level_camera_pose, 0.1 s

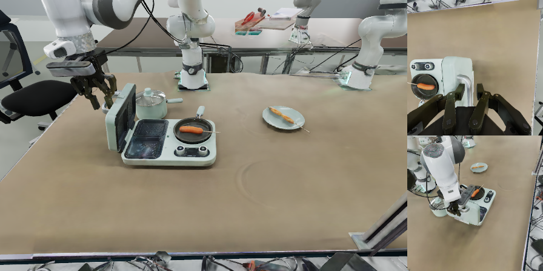R -346 395 639, 6 100 -1, -100 6 3, 32. Camera 619, 0 64 77, 100 0 0
R413599410506600499400506503032

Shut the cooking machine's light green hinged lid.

R424597414502600500400502502032
